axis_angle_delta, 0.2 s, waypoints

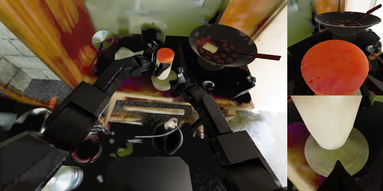R 616 -115 67, 75 40 -52, 48 -88 0, 0. L 666 -66 177, 46 -85 -25, -88 -47 -1, 75. Base. Camera 218 27 618, 50 0 -87, 0 -100 -1

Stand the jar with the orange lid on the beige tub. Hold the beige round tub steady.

right position: -0.2 -0.1 -0.5; rotation: -0.37 0.91 0.16 1.1
left position: -0.2 -0.9 -0.7; rotation: -0.09 0.67 -0.73 0.6; gripper: 5.8
base: 0.0 0.0 0.0
